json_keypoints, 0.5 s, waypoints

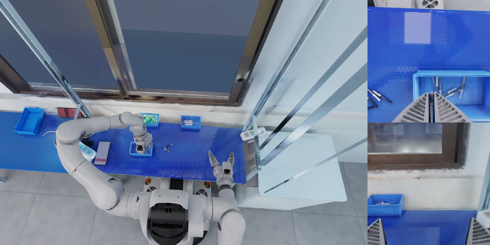R 349 -255 196, 92 1 -39, 0 -100 -2, 119. L 396 200 90, 1 0 -100, -2 100 0, 4. Camera -99 -42 1415, 46 1 -89, 5 -100 1
{"right": {"points": [238.6, -256.7, 243.1, 348.9, -186.0, 197.6, 349.3, -325.0, 195.0]}, "left": {"points": [394.8, 200.2, 209.7, 395.4, 212.3, 89.7, 396.0, 188.0, 89.7]}}

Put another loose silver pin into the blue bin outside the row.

{"left": {"points": [395.0, 215.5, 207.1, 393.2, 225.1, 87.0, 397.9, 205.7, 87.1]}}
